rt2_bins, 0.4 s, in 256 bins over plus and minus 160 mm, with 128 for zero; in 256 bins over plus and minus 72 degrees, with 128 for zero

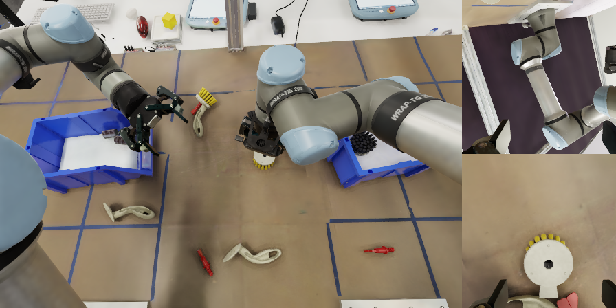R 511 -82 98, 0 0 -100, 38 93 0, 90. L 454 132 274, -72 -70 1, 68 -69 26, 90. Camera 227 -10 687, 41 4 -91, -2 -100 -6

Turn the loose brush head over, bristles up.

0 128 127 109 128 128 128 0 159 128 128 128 128 128 1
